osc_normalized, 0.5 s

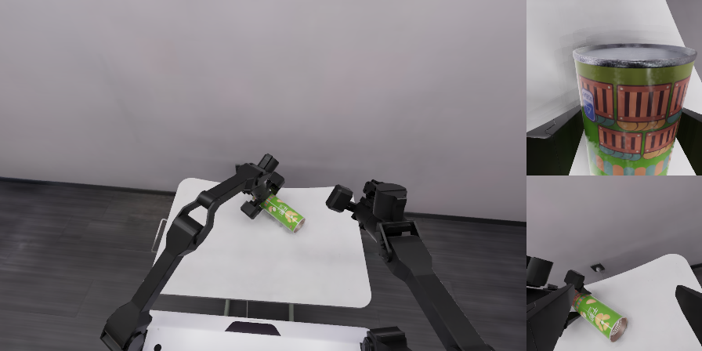R 353 -248 284, 85 17 -49, -7 -90 -42, 86. L 485 -21 31, 22 -25 -94, 72 -61 33, 65. Camera -69 -21 890, 62 2 -78, 5 -100 1

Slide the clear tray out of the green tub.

[0.008, 0.040, -0.049, 0.168, -0.068, -0.044, -1.00, -0.042, 0.077, 0.080, -0.022, 0.019, 0.001, -0.37]
